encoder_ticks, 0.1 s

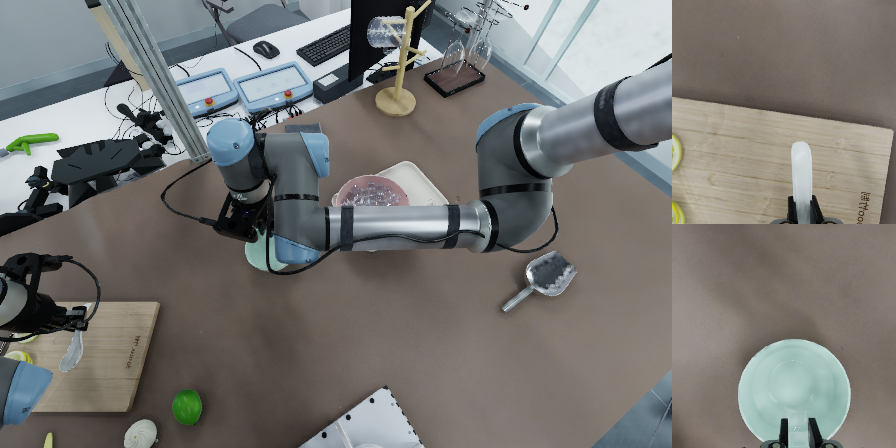R joints 40 -38 80 -95 116 -73, 547 -64 126, 0 1 -100, 74 67 0, 20. L joints -54 -114 -91 -98 -125 -25, 565 387 96, 0 0 -100, -38 -92 0, 14. Camera 153 -21 799, 42 -26 -87, -52 -85 0
2501,1620,2956,966,3371,1216,20,1436,756,1014,934,626,1768,14

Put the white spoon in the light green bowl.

2494,1608,2936,1002,3366,1223,0,1434,758,1011,936,624,1769,0
